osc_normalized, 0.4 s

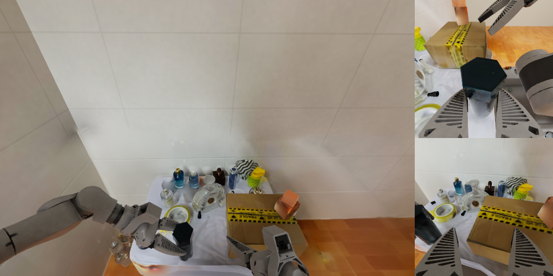R 330 -106 174, 77 21 -61, 25 -97 -3, 119. L 341 111 109, 0 -76 -65, -100 0 0, 65. Base. Camera 44 26 743, 84 0 -55, 0 -100 0

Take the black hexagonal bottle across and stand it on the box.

[0.020, -0.018, -0.013, -0.004, -0.014, -0.018, -1.00, -0.001, 0.003, -0.003, 0.000, 0.000, 0.000, 0.05, 0.000, 0.000, 0.000]
